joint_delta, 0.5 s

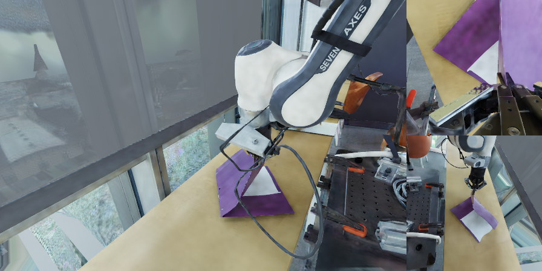R joints 54 29 -39 -131 1 154 114, 527 76 181, 9 -28 -96, 99 -10 12, 2. Camera 316 579 517, 59 -70 -40, -79 -61 -9

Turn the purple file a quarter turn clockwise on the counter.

R398511647464708641572498
